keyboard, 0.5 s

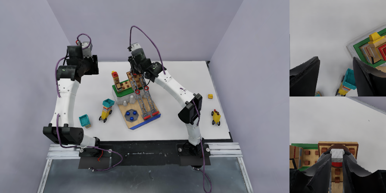R -55 662 608, -39 48 78, 89 -1 45, 15. L -289 621 552, 1 60 80, 100 0 -1, 56. Camera 950, 1 86 51, 100 -1 0

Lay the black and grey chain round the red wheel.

R> a1 f1 w1 x15 L> x1
